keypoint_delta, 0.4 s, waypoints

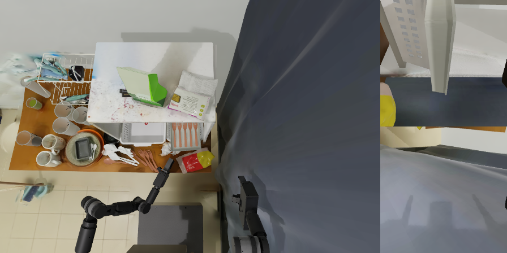R 221 975 -25, -1 83 56, -2 -56 83, 86. L -112 1298 117, 46 -2 89, -1 -100 -2, 86. Camera 1458, 0 97 25, 100 0 0

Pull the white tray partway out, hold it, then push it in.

R484561577571492489494518486 L500500500
